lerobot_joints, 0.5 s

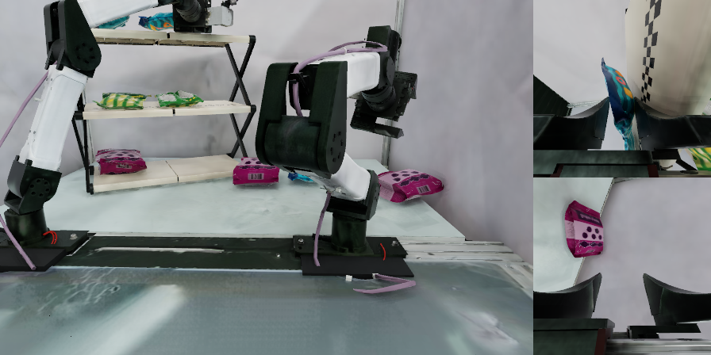R joints -30 27 35 -30 -4 -83, 205 -450 239, 84 -39 -37, 26 -30 92, 84. L joints -38 115 137 -32 -39 84, 497 103 478, 99 5 -12, -12 0 -99, 46. Camera -605 -178 324, 96 4 -28, 4 -100 0
{"right_j1.pos": -29.6, "right_j2.pos": 27.5, "right_j3.pos": 35.2, "right_j4.pos": -30.2, "right_j5.pos": -4.4, "right_j6.pos": -82.6, "right_grip.pos": 100, "left_j1.pos": -37.7, "left_j2.pos": 115.0, "left_j3.pos": 137.2, "left_j4.pos": -31.7, "left_j5.pos": -38.8, "left_j6.pos": 84.5, "left_grip.pos": 55}

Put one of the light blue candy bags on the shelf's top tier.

{"right_j1.pos": -29.6, "right_j2.pos": 27.5, "right_j3.pos": 35.2, "right_j4.pos": -30.2, "right_j5.pos": -4.4, "right_j6.pos": -82.6, "right_grip.pos": 100, "left_j1.pos": -36.2, "left_j2.pos": 115.4, "left_j3.pos": 137.2, "left_j4.pos": -29.3, "left_j5.pos": -40.7, "left_j6.pos": 85.0, "left_grip.pos": 85}
